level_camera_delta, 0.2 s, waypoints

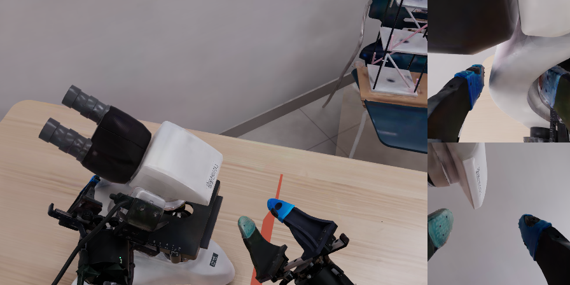R 59 527 326, -69 -47 56, 50 -86 -11, 56. L -151 550 386, -12 12 98, 74 67 1, 45. Camera 798, 0 76 65, 100 0 0

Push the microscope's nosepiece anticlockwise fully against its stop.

R501518490493498496501 L501500472499490506501
